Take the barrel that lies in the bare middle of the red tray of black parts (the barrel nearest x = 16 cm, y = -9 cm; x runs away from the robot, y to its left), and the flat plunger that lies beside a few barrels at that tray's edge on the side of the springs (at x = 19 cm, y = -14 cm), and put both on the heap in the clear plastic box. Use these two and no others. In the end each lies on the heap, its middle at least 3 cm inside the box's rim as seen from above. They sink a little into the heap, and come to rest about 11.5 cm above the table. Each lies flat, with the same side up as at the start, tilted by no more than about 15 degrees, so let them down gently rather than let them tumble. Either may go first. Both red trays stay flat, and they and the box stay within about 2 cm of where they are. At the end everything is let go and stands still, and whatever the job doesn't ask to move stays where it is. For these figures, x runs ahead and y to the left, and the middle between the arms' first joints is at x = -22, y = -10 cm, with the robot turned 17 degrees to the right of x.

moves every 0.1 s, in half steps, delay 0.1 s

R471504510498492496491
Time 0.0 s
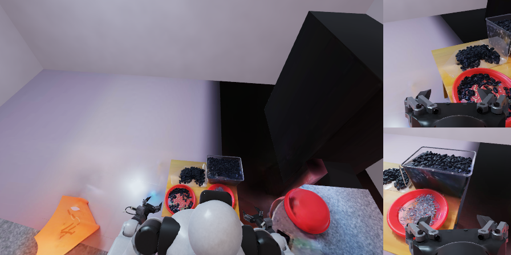C549 R604825347483559579597499522090e619734211 L445824362532559574593498462090e414737224

R443510519493482493492
R432506526493480493494
R434506525495480492490
R428508526495478492491
R432506526493480493494
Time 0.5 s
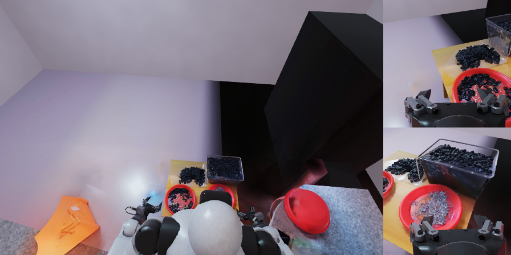C549 R590828351475565572593495536078e623738218 L445824362532559574593498462090e414737224

R432506526493480493490
R430506528495478492492
R432506526495480492494
R432506526495480492490
R428508526493478493491
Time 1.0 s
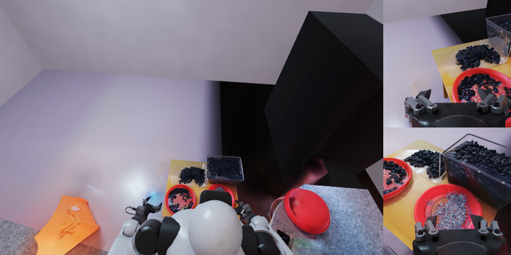C549 R574831357469572563585491553065e628746231 L445824362532559574593498462090e414737224

R432506526493478493494
R434508525495480492490
R432510524493480491491
R432508522493480493494e507532582
R432506528495480492490e505528588
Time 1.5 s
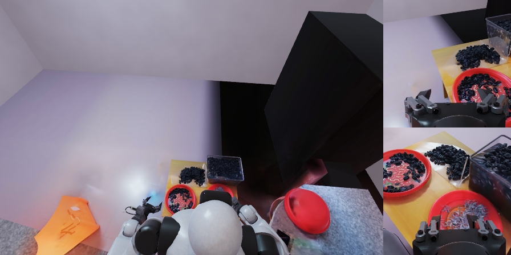C549 R556833362464578551573489568051e629755249 L445824362532559574593498462090e414737224

R434512525493478491492
R432510524493480493494
R448514522495478486490
R439514521493476489491
R444512525495478488494
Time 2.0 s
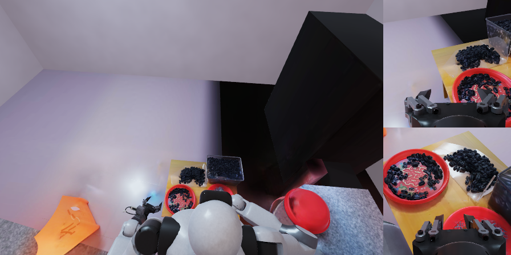C549 R539836367461583539559490580038e637750285 L445824362532559574593498462090e414737224

R444514527495478488492
R440516525495478488493
R444514529495480488495
R444520527495478488500e439464615
R444526527495478488500
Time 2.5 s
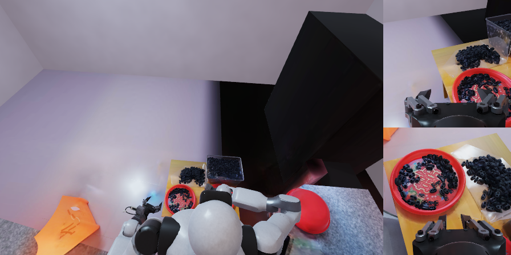C549 R522839373462588527542491590029e629741320 L445824362532559574593498462090e414737224

R446526524495480490500
R452534524493480491500
R456544524493480489500e414474577
R462542525495482490500e415470571
R480542520495480488500
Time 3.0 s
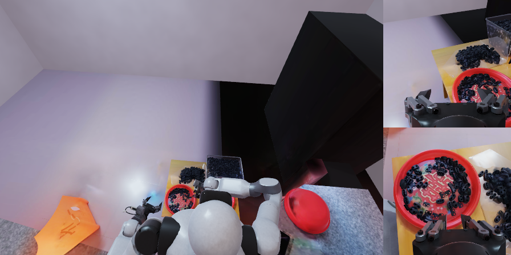C549 R507848377464592514523494597028e610736341 L445824362532559574593498462090e414737224

R493546515495482488500
R493540513495484490500
R499522510498490494500e458476527
R503518510498488494500e460472527
R509520507497484492500
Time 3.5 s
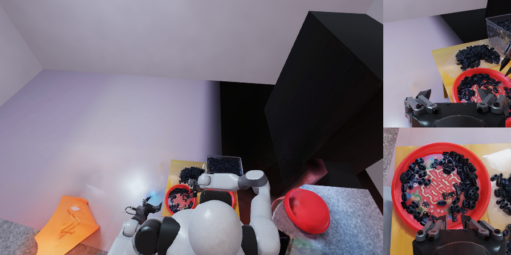C549 R504856378469595505509498600028e596732350 L445824362532559574593498462090e414737224

R504520506495486492500
R504516506498490494500
R503510508500494496500
R504510504
R500512502
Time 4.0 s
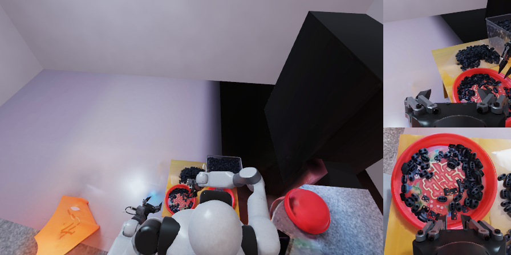C549 R505860379474596499500500600028e589730353 L445824362532559574593498462090e414737224

R500514500
R500514496
R502508498
R502504498
R500502496
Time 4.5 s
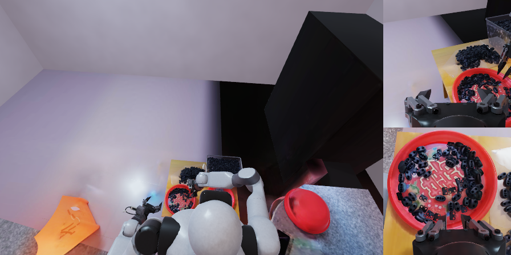C549 R505862379474597500500500600028e587731353 L445824362532559574593498462090e414737224

R500502496
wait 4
R500506500
R502512500
R502512500
R502512502
R502512502
R504510502
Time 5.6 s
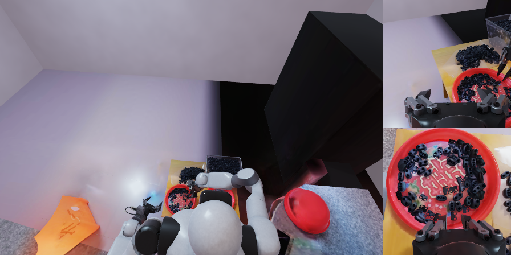C549 R505865379474596499499500600028e586733352 L445824362532559574593498462090e414737224

R502510502500502500500
R500512502
R500512502
R500512504
R502512504
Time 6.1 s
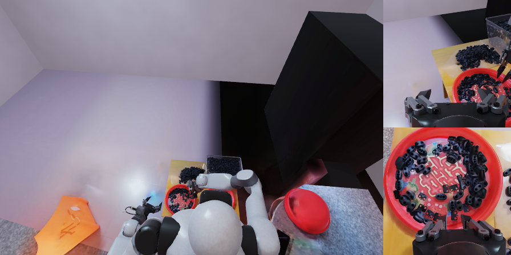C549 R505868379474596499500501600028e586735351 L445824362532559574593498462090e414737224

R502510502
R502508502
R500506500
R500506500
R500506502
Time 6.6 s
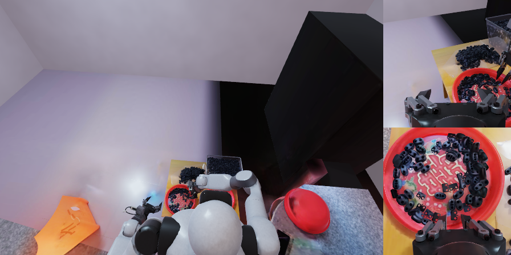C549 R505870379474596500500501600028e585736351 L445824362532559574593498462090e414737224

R500508502e501514492
R500508502e503514492
R502506502
R500500500
hold
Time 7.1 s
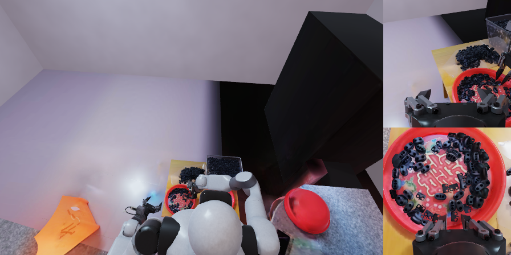C549 R505871379473596499500501600028e584738350 L445824362532559574593498462090e414737224

hold
hold
hold
R502502500500500500494
R502502500500500500494
R500502500500500500473
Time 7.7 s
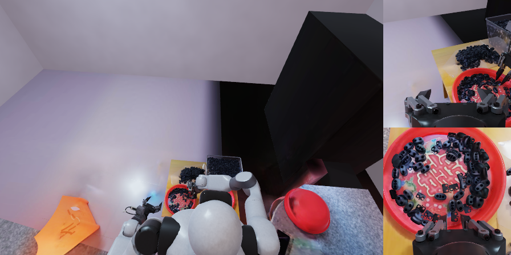C549 R505871379474596500500500600025e584738350 L445824362532559574593498462090e414737224

R500502502500500500476
R500500502500500500487
R500500504500500500488
R500500504500500500488
R500500504500500500488
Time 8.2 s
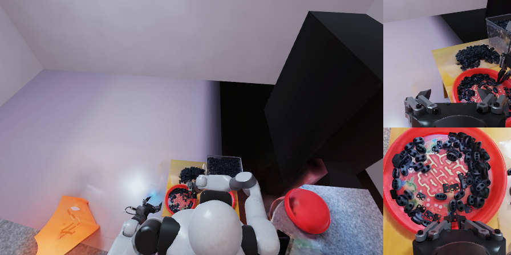C549 R505871379474596499500501600012e585738350 L445824362532559574593498462090e414737224

R500474502
R500450504
R496458506
R494482504
hold
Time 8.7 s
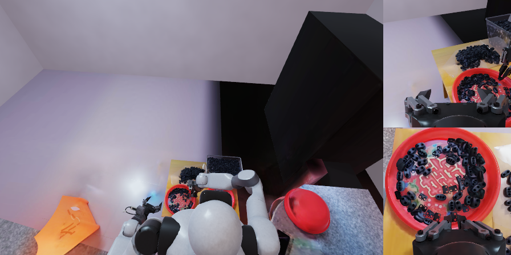C549 R505865379474596499500501600012e588734351 L445824362532559574593498462090e414737224

hold
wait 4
R504456506500508500490
R511414509500518500490
R509392517502520502490
R511396511500518502490
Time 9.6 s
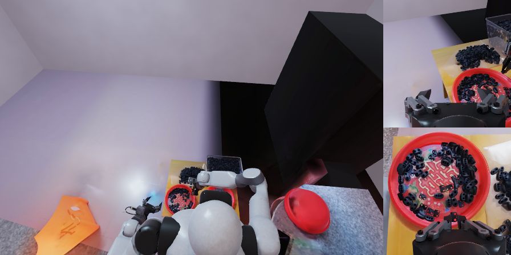C549 R507855380475597502509501600012e594729352 L445824362532559574593498462090e414737224

R524404520500518502490
R537410533502520502490
R558426543502520500490
R570440546500518500490e540428495
R568462549502516498490e532444493
